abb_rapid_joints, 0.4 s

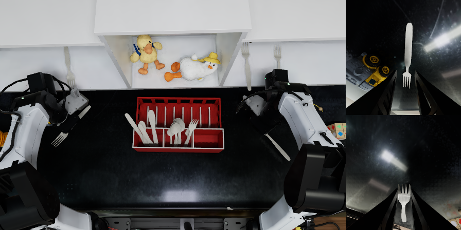R joints -5 114 78 -60 4 -42, 328 -292 36, -13 -5 -99, 59 -80 -4, 22. L joints 17 108 76 -51 -5 56, 351 369 55, 9 12 -99, -62 -77 -15, 35. Camera 147 -3 848, 27 2 -96, 0 -100 -2
T_ROB_R: MoveAbsJ [-5.1,113.9,77.6,-60.5,3.5,-42.2], vmax, fine, tool0;
T_ROB_R: g_MoveTo 22.5;
T_ROB_L: MoveAbsJ [17.2,107.5,75.9,-50.7,-4.9,55.8], vmax, fine, tool0;
T_ROB_L: g_MoveTo 35.2;

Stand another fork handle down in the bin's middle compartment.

T_ROB_R: MoveAbsJ [-5.8,111.6,78.8,-60.9,3.3,-42.3], vmax, fine, tool0;
T_ROB_R: g_MoveTo 18.3;
T_ROB_L: g_MoveTo 35.9;
